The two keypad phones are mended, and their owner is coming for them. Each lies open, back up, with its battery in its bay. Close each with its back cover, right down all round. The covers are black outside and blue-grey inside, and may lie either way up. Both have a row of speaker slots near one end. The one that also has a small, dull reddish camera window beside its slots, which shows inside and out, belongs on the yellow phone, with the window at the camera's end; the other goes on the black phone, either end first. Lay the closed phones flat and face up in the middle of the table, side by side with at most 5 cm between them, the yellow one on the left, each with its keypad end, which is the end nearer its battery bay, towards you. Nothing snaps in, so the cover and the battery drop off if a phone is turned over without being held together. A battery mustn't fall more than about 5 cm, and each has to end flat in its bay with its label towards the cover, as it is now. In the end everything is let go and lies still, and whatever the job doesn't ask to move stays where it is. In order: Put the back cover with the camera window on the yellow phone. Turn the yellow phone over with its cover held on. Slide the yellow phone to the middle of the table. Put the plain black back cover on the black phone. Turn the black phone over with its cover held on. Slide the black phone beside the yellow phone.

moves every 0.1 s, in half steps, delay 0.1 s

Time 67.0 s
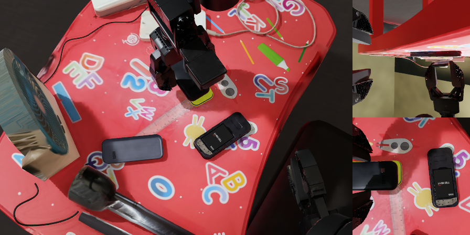C567 R505741372516599500415514449051e576655386 L555742334477500597500400500042e560664239

R494498505e485490506
R504502502e499494508
R504500505
hold
hold
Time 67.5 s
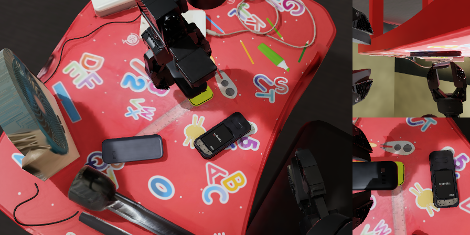C567 R504740373520598501416517448051e571653386 L555742334477500597500400500042e560664239

hold
R501504502
R500506500
R501512502
R500516500
R500518497e489490508
R502516496e490488510
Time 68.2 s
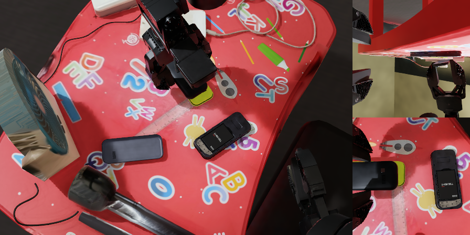C567 R504742373520598500416517449051e571653386 L555742334477500597500400500042e560664239

R509510506
R517504503
R518502497
R518502494
R516502495
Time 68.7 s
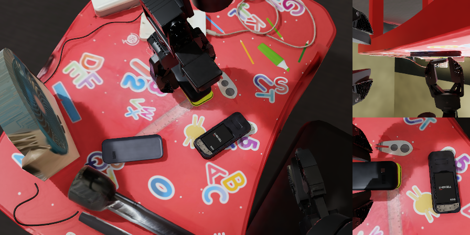C567 R507744373520598501416517448051e572652388 L555742334477500597500400500042e560664239

R518500497e513496515
R516502498496500505500e524494522
R510504500494500512500
R512504499492500513500
R513504498491502512500
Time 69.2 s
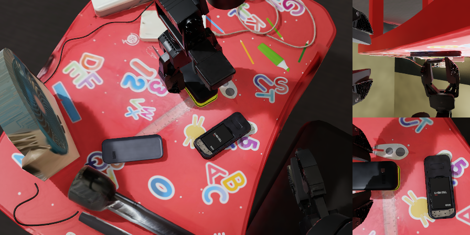C567 R510744372514599497415511448051e578652392 L555742334477501597500400500042e560664239

R510504497492502513500
R510504497492500513500
R512504493497500510500
R511504492505500506500
R508504487505500504500
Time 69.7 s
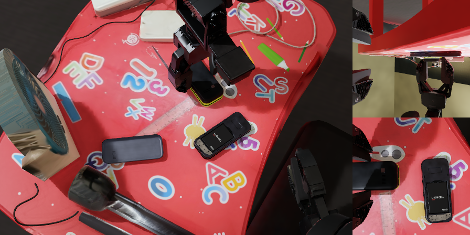C567 R512745372504600493414500449051e587652395 L555742334477501597500400500042e560664239

R509506486505500504500
R511506487508500504500
R512506486505500504500
R509504488
R505504496
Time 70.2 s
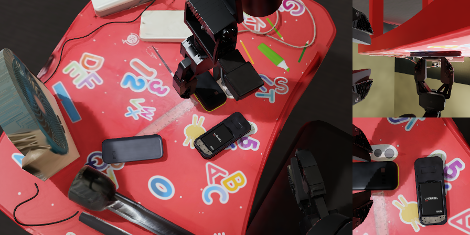C567 R514746370501600499414500449051e591653394 L555742334477501597500400500042e560664239

hold
hold
R530500508
R559500519
R551502515
R548500505
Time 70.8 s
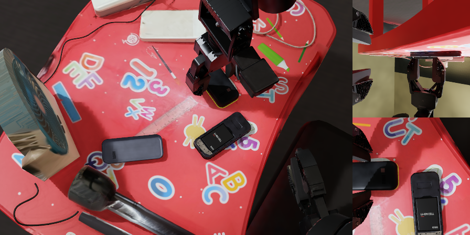C567 R521746372501600499414500449051e597652396 L555742334477501597500400500042e560664239

R559496499
R551500502
R545500484
R554498473500504500500
R549500476
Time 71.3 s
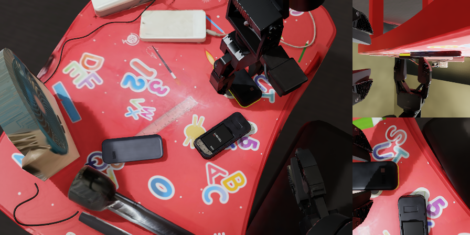C567 R533746371500600499414500449051e607649399 L555742334477501597500400500042e560664239

R544500465497506500500
R546500458498510501500
R542502462
R534500458499506498500
R530498460500510500500
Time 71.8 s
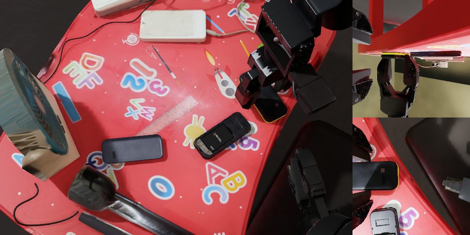C567 R543746364500600499411500455051e616649397 L555742334477501597500400500042e560664239

R533500451497510500500
R518500467
R512500472499504498500
R508500474500506500500
R511500467498506501500
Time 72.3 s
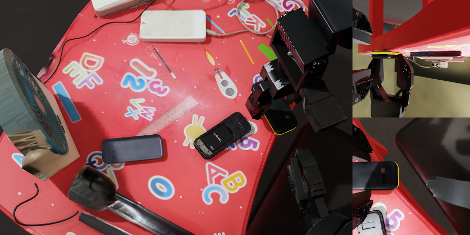C567 R548746357501600499408500461051e620651393 L555742334477501597500400500042e560664239

R511500475499506498500
R509500478
R506500481498504501500
R506500481
R506500478499504498500
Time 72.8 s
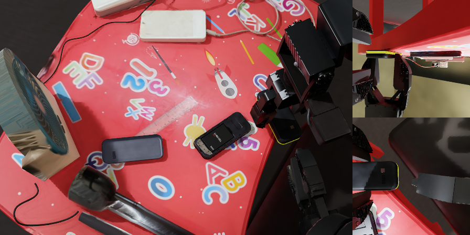C567 R550746352500600499406500465051e621652390 L555742334477501597500400500042e560664239

R504500482
R502500489
R502500496
R502500496
R502500496
R502500496
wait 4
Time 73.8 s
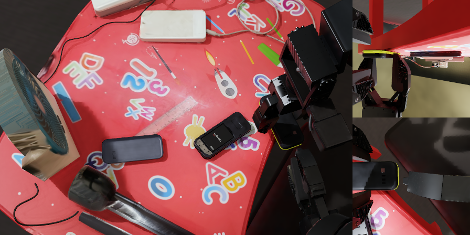C567 R551746350501600499406501466051e622653389 L555742334477501597500400500042e560664239

L497504517
L496506528
L493502535
L496504528
L499504523
L500502520
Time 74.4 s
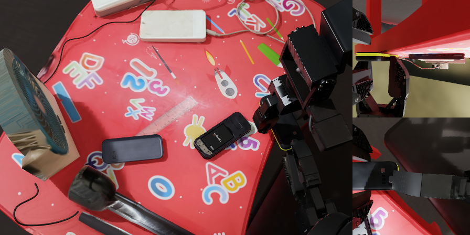C567 R551746350501600499406501466051e622653389 L554744340477501597500400501042e559665244

L499500513e489506518
L499500513e486506515
L502498513
L499498516
L499500513
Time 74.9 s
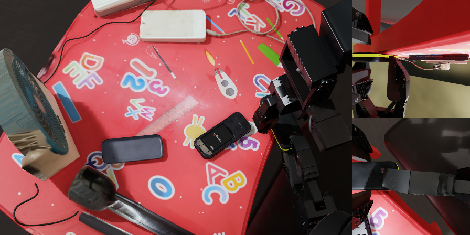C567 R551746350501600499406501466051e622653389 L553744343477501597500400501042e557666248

L499498508503500500460
L500498503503500500460
L500500503500500500468
L501502502499500498487
L501502502499500498488
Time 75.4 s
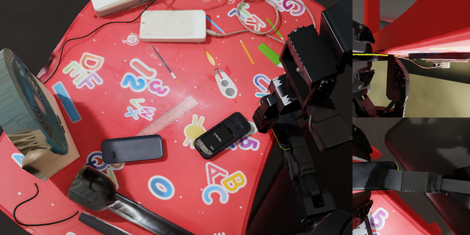C567 R551746350501600499406501466051e622653389 L553744344477499597500400499013e557666250

L501502502500500500488
hold
hold
R498498497
hold
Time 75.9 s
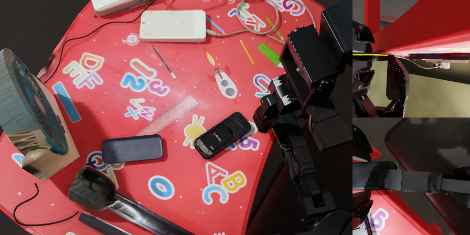C567 R551746350501600499406501467051e622653389 L553744344477499597500400499013e557666250

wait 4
R499498498498500501514
R499498498498500501513
R498500504501500502510
R502506513
R504506509
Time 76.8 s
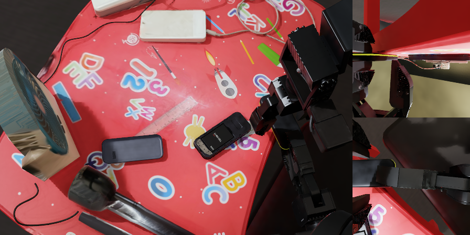C567 R551745348500600498406499466062e622653389 L553744344477500597500400500014e557666250

R503504508
R502502506
hold
R500454503500496500506 L497458500
R497408502501492502506 L494416499498502501490
R480418497501480504506 L475418486499510508490
